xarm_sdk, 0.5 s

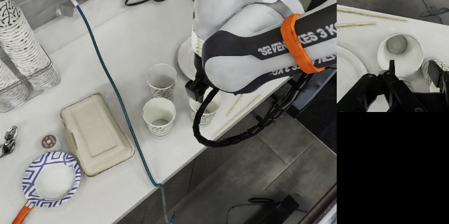R 474 101 172, -4 1 -100, -18 98 1, 53. Camera 238 399 777, 37 -28 -89, -62 -78 -1
arm.set_servo_cartesian([473.8, 100.5, 171.7, 179.3, -2.0, -169.8])
arm.set_gripper_position(508)

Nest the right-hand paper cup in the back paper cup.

arm.set_servo_cartesian([476.6, 92.6, 150.7, 180.0, -0.6, -168.3])
arm.set_gripper_position(515)
